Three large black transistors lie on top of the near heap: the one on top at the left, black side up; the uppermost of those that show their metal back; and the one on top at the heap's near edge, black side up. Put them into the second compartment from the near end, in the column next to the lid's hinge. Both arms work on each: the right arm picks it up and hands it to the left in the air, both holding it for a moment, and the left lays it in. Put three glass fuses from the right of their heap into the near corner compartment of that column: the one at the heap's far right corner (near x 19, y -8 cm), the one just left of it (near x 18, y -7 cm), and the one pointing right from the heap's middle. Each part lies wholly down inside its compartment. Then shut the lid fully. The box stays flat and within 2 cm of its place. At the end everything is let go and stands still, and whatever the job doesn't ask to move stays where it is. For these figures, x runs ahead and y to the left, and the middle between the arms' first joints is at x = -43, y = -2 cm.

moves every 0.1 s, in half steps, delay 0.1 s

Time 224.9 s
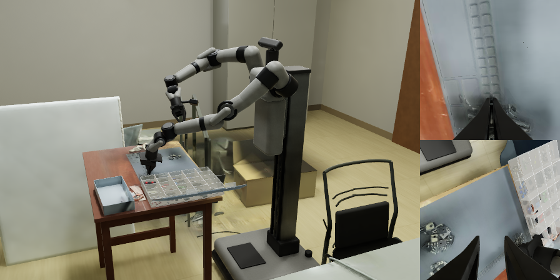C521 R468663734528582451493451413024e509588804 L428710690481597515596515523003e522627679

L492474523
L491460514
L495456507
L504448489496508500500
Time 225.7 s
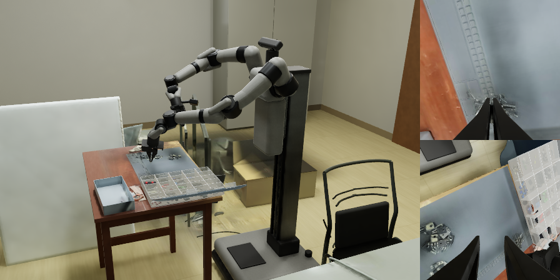C521 R468663734528582451493451413024e509588804 L432694695484597517599515508003e525620668

L559486443492528499500
L557496449492524497500
L555496448492522497500
L558492453494526500500
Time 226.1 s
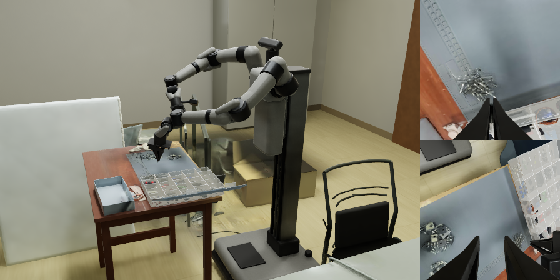C521 R468663734528582451493451413024e509588804 L443691686488598516598514489003e533618653

L555494454494526500500
L557498449492524499500
L561496450492526499500
L557494455494526500500
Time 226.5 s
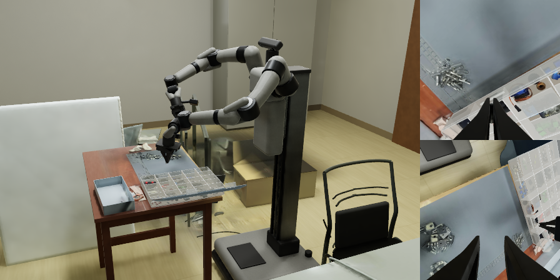C521 R468663734528582451493451413024e509588804 L455690679491599514595513470003e541614642

L554494452494524500500
L558494453494526500500
L555494456494526500500
L553494454494524500500
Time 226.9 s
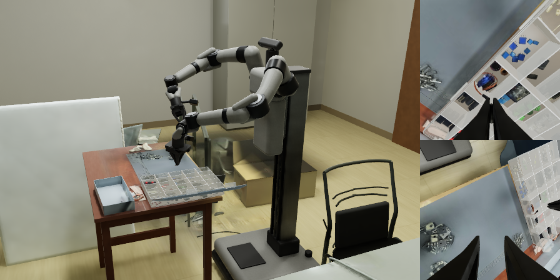C521 R468663734528582451493451413024e509588804 L467690671495599512587510452003e550609635

L556492452493526502500
L557494455494526500500
L555494454494526500500
L557494455493526502500
